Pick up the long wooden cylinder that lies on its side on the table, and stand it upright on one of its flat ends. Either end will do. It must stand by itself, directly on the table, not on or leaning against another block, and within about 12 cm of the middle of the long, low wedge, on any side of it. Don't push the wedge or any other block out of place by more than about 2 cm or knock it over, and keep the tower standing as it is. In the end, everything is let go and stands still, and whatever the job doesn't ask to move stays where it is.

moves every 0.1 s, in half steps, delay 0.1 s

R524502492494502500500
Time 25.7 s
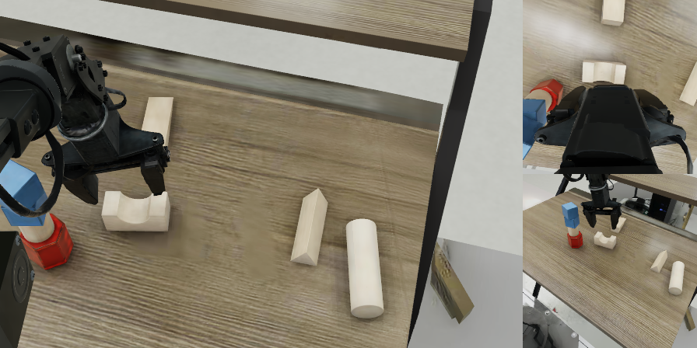C554 R470631341512599506401512490050

R545508483484500498500
R568510478482504497500
R576510475481510499500
R568512478483510500500
R568514478483510500500
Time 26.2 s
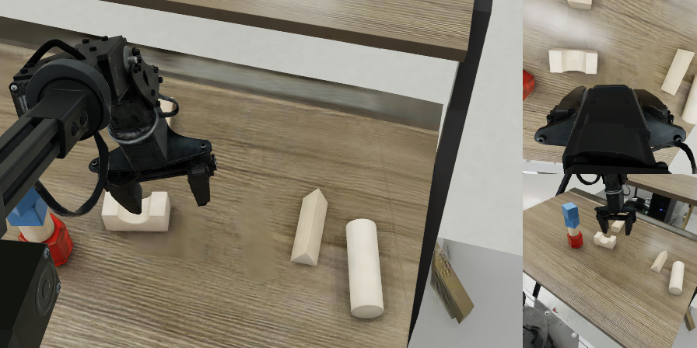C554 R482631338513599498401513492050

R573514476482512502500
R566514478484510503500
R567514476483512504500
R570516473483512506500
R564516477485510505500
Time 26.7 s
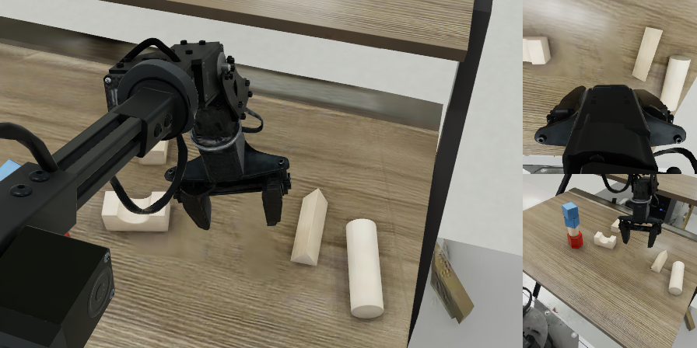C554 R498633334511599488401511499050

R567518476483510506500
R569518475482508508500
R563520474484508509500
R554520475486506510500
R544520480486502510500
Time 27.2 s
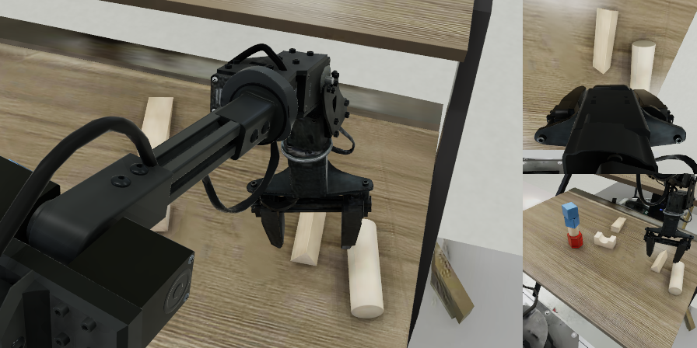C554 R515635329506597477400507506050

R535518481486500510500
R527518484488500508500
R521516489491500507500
R517514489491498507500
R514512490491498507500
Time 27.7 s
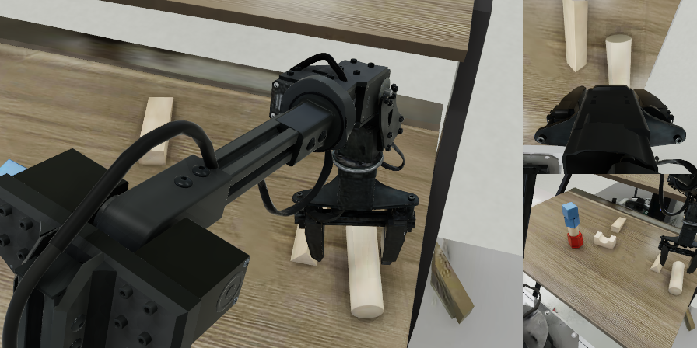C554 R522637327501596472400503507050

R507510492493498506500
R505512493493494506500
R507514492490492509500
R507516492488492510500
R505516491491494507500
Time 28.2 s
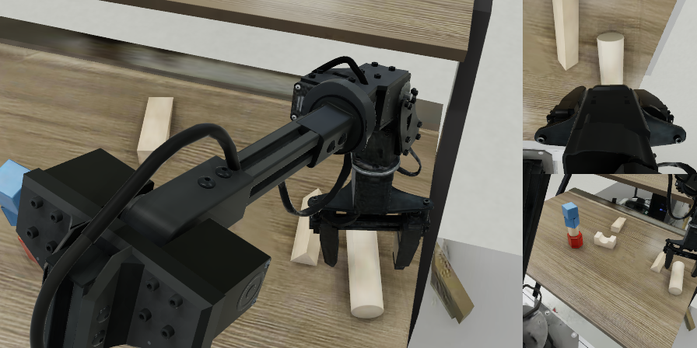C554 R525638326498595469400500504050

R501512492493496506500
R500508496494496504500
R499506497495496502500
R498506495495496502500
R498506495494496504500
